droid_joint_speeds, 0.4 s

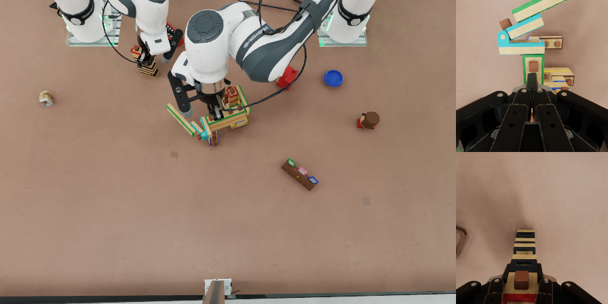R joints 28 -6 28 -152 -4 131 -12, 206 -251 101, -9 -25 -96, 94 -35 1, 32. L joints -34 36 -19 -74 12 108 17, 488 -11 242, 0 1 -100, -94 -34 -1, 1. Camera 885 16 1050, -32 2 -95, 1 100 2

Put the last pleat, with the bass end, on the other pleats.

[0.00, -0.01, 0.00, -0.01, 0.01, 0.00, -0.01, 1.00, 0.00, 0.00, 0.00, 0.00, 0.00, 0.00, 0.00, 1.00]
